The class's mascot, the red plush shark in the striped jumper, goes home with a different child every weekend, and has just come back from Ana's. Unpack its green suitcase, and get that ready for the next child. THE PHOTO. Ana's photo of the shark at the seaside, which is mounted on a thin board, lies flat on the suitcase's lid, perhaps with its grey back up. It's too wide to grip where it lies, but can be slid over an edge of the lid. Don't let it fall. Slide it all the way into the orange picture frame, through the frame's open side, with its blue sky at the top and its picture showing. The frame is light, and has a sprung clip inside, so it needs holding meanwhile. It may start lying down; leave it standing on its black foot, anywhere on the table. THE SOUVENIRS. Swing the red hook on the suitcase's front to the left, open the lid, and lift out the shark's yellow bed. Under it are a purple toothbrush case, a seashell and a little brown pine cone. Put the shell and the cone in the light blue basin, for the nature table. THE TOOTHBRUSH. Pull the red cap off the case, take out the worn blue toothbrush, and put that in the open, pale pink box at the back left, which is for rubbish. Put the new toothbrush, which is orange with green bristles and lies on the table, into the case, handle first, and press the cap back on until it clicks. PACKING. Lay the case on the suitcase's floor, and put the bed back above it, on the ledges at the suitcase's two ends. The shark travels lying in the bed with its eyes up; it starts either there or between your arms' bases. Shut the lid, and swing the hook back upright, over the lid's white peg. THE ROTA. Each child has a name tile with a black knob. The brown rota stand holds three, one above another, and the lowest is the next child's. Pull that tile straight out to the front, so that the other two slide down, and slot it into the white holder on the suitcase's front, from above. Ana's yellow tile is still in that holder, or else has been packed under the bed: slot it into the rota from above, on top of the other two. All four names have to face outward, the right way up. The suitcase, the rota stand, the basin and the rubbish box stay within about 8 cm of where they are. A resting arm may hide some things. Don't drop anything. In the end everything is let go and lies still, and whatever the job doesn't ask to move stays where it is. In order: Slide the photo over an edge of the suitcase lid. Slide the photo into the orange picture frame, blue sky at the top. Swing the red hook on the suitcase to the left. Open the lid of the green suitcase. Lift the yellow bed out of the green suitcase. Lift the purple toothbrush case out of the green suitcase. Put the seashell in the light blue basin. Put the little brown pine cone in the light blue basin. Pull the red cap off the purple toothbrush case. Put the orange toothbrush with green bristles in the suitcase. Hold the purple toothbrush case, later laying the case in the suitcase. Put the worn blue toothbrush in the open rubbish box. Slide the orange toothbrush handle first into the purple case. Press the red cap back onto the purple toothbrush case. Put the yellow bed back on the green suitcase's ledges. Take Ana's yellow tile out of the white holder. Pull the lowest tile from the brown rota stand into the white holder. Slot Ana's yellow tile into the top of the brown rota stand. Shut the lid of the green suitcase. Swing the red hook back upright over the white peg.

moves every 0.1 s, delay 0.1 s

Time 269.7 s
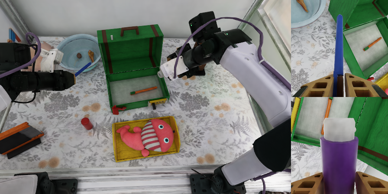C561 R534625350463586535450450571033 L441632340545570555589461477010

L466504522496492511490
L460504528496490512490
L469503521496492510490
L469504521496493510490
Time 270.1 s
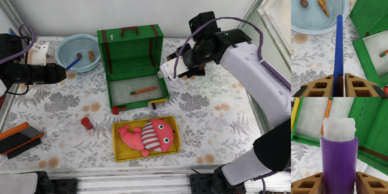C561 R534625350463586535450450571033 L431633346535575557594468485010

L466504523496493510490
L459505529496492511490
L468506522496493509490
L469507521496493509490
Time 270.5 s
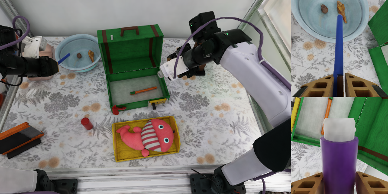C561 R534625350463586535450450571033 L421633353525578557596475492010

L467508521496493510490
L459508527496492511490
L467508521496493509490
L467509520496493509491
